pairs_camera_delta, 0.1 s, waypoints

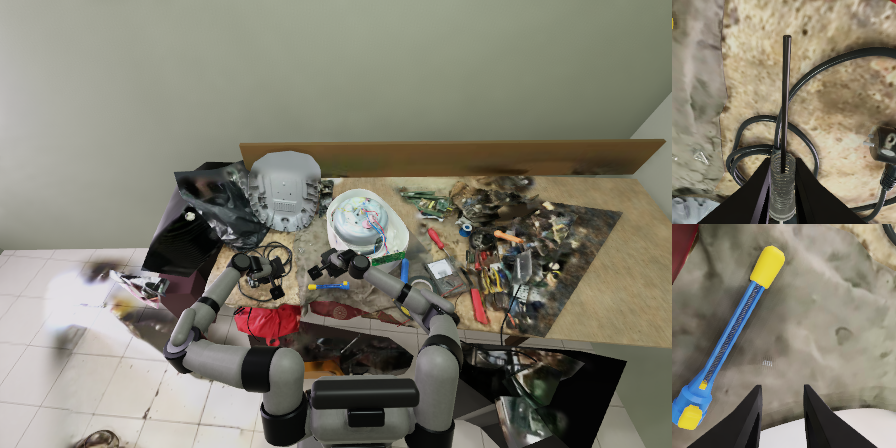R -28 181 1186, -28 46 84, -53 -80 26, 24. L -232 199 1169, 8 38 92, -91 40 -9, 14. Camera 1135, 0 -63 -78

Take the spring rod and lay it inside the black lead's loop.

R: position x=+1 y=+1 z=+13 rotation rx=-6.7 ry=+11.8 rz=+2.7 grip=-1 | L: position x=-23 y=-2 z=+22 rotation rx=-1.5 ry=-8.6 rz=-0.9 grip=-14
